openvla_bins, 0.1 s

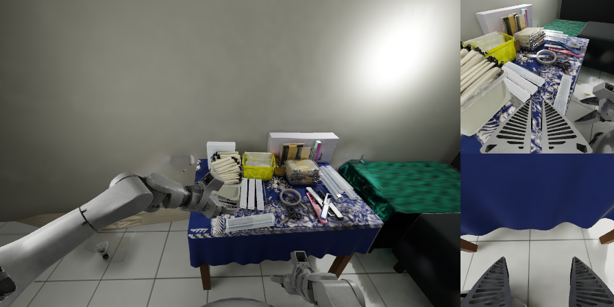R 236 517 775, -3 48 88, 100 2 3, 119. L 19 204 715, 64 32 70, 54 46 -70, 18. Base. Camera 633, 0 -85 -53

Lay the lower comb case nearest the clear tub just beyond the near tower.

128 128 128 128 128 128 253 133 124 134 128 110 117 11 128 128 128
